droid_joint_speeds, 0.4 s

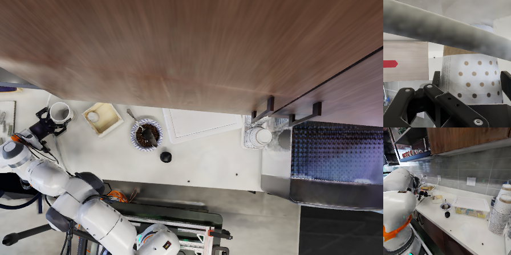R joints 52 71 20 -63 -85 85 136, 508 506 58, 73 -58 -36, 63 78 2, 74. Camera 350 -92 1560, 11 1 -99, 13 -99 1

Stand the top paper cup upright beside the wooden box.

[0.00, -0.01, -0.01, -0.01, 0.01, 0.00, 0.00, 0.16]
